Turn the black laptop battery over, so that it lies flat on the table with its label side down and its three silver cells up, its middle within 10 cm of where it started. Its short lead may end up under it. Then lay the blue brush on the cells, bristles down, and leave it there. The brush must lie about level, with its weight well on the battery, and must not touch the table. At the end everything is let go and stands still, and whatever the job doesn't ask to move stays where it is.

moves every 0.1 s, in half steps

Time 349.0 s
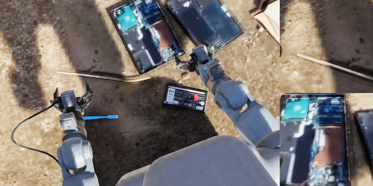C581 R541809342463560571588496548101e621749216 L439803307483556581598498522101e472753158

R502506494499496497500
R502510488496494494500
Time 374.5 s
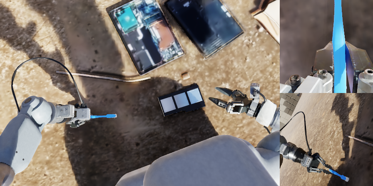C581 R557789296411520540538580547101e657690268 L453851281550587503505500400011e402725213

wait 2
L508492501
L518486504500498500490
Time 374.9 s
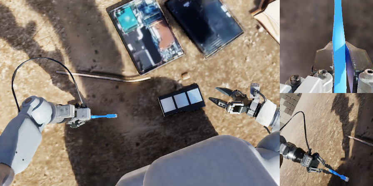C581 R557789296411520540538580547101e657690268 L453850281550587503506500400011e402724213

L543480510500496500490
L563478514500494500490
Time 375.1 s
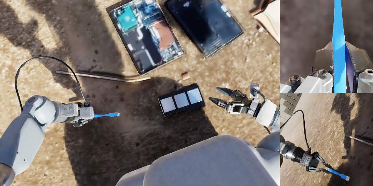C581 R557789296411520540538580547101e657690268 L456849282549587503507499400011e402724212

L550484508
L554492507501498496490
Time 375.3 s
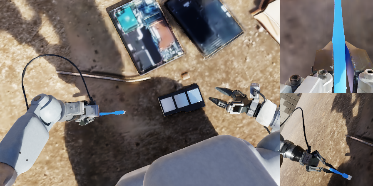C581 R557789296411520540538580547101e657690268 L462847283549587505509500400011e402725213

L563496508498496499490
L579494509499496497490
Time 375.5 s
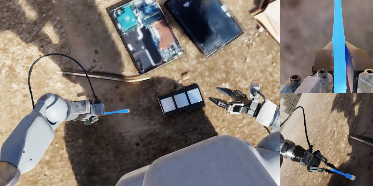C581 R557789296411520540538580547101e657690268 L468846285549587505511499401011e403726214

L582496512499496497490
L577502508498496499490
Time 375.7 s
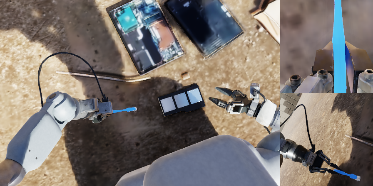C581 R557789296411520540538580547101e657690268 L475846286549587506513499401011e405728215

L580502511499496497490
L579502509499496497490e529536509
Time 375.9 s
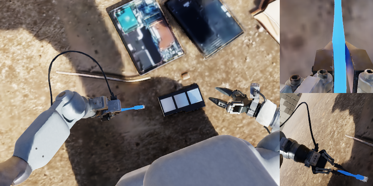C581 R557789296411520540538580547101e657690268 L482846288549587506515498401011e407731217

L579504509498494499490e531538508
L579502509
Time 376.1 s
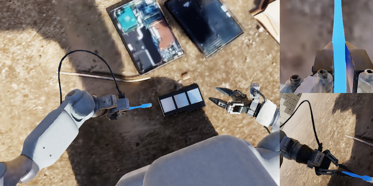C581 R557789296411520540538580547101e657690268 L490846289548587507517498402011e410735218

L579502511501496498490
L576502512500494500490
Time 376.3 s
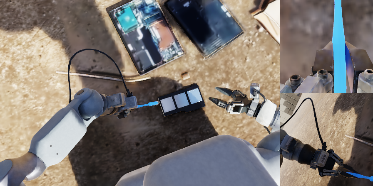C581 R557789296411520540538580547101e657690268 L497847291548587508520498402011e413738220

L577502508498494499490
L579500511499496497490
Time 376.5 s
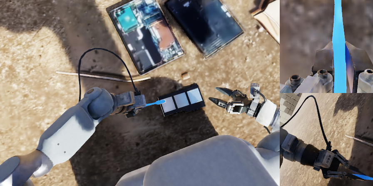C581 R557789296411520540538580547101e657690268 L504847292548587508522497402011e417741222

L577502510499494497490
L575504509498494499490
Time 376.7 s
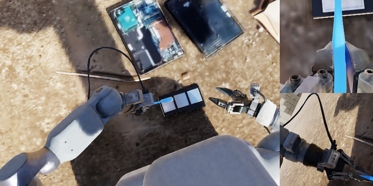C581 R557789296411520540538580547101e657690268 L512847293548587509524497403011e421744224

L575506508498494499490
L577506510
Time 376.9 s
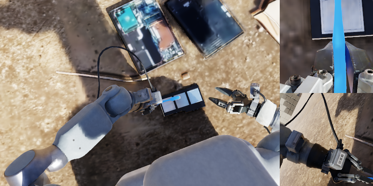C581 R557789296411520540538580547101e657690268 L519847295548587510526497403011e425747227

L573508509498494499490
L570516510498494499490
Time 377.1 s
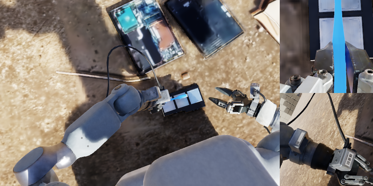C581 R557789296411520540538580547101e657690268 L524847296548587510527497404011e429749228

L569524508498494499490
L553522505
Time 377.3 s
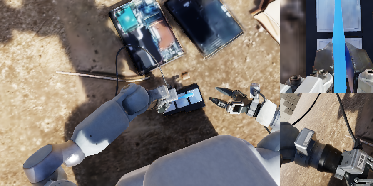C581 R557789296411520540538580547101e657690268 L533849298548587511529496405011e435752230

L541532503497496501490
L536546505
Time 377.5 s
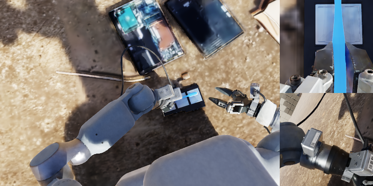C581 R557789296411520540538580547101e657690268 L537852299547587512531496405011e439754232

L526546498
L509540492
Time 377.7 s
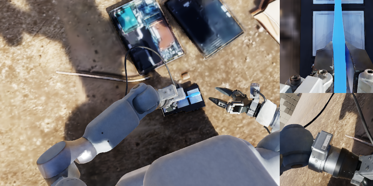C581 R557789296411520540538580547101e657690268 L539856299547587511531496405011e443755232

L500528494
L504516495
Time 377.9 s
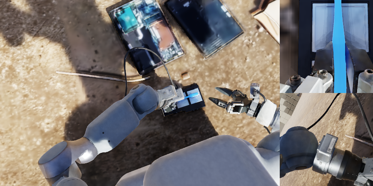C581 R557789296411520540538580547101e657690268 L538858299547588511531495405011e444755232

L506508496500500500522
L504506493500500500522
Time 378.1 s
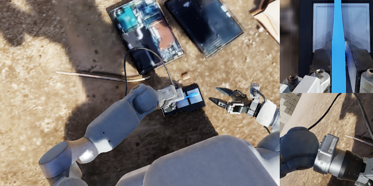C581 R557789296411520540538580547101e657690268 L538859299547588511532495405020e444756232

L506504494500500500518
L506502496500500500505
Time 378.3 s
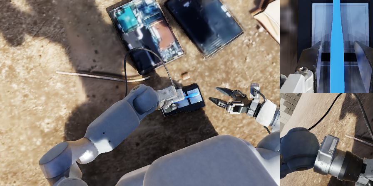C581 R557789296411520540538580547101e657690268 L538859299547588512532495405031e444756232

L506502496
L506502496
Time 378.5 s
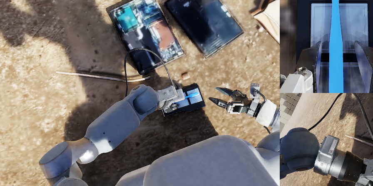C581 R557789296411520540538580547101e657690268 L539859299547588511532495405032e444756232

L503500497
L499492497
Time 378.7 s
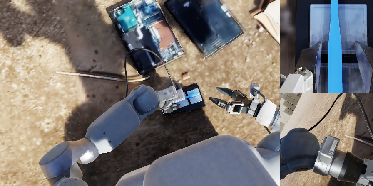C581 R557789296411520540538580547101e657690268 L539859298547588511532495405032e444756232

L497484497
L490462497500500500508
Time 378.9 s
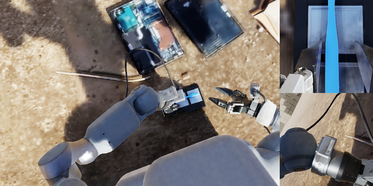C581 R557789296411520540538580547101e657690268 L538857297547588511532495405033e443755232

L485444499501500498508
L487422506501500498506
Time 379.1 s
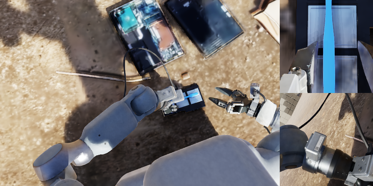C581 R557789296411520540538580547101e657690268 L537851297547588511532495405038e439754231

L490412505
L496404505
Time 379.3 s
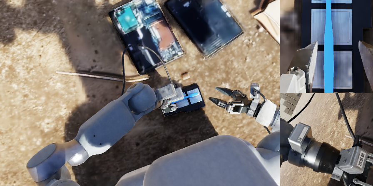C581 R557789296411520540538580547101e657690268 L536843297547588510532494405039e435751232

L494408504
L492434504e432408592
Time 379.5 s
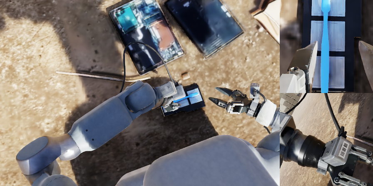C581 R557789296411520540538580547101e657690268 L537836297549587510533492406039e430747236

L482456505504506506500e454426569
L488480498
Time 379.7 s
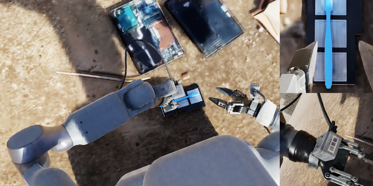C581 R557789296411520540538580547101e657690268 L535831297548587511532495405039e425739244

L496494501
L496502499
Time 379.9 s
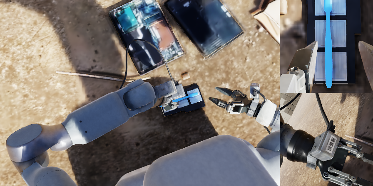C581 R557789296411520540538580547101e657690268 L535830297547587511531495405039e425738245

L496500501
L496500501
L496500501
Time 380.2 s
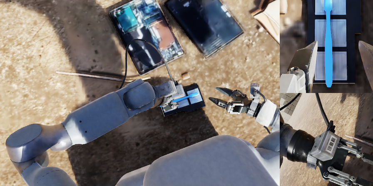C581 R557789296411520540538580547101e657690268 L535830297547587511531495405039e425738245

hold
hold
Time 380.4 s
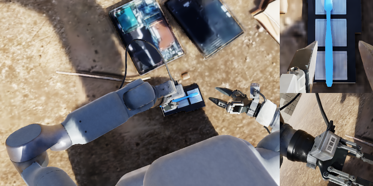C581 R557789296411520540538580547101e657690268 L535830297547587511531495405039e425738245

hold
hold
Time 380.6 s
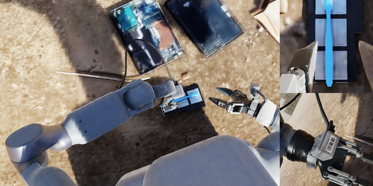C581 R557789296411520540538580547101e657690268 L535830297547587511531495405039e425738245

hold
hold
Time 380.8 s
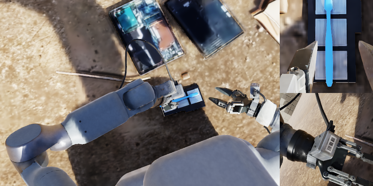C581 R557789296411520540538580547101e657690268 L535830297547587511531495405039e425738245

hold
hold
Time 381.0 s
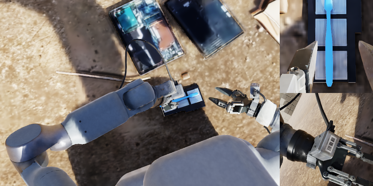C581 R557789296411520540538580547101e657690268 L535830297547587511531495405039e425738245

hold
hold
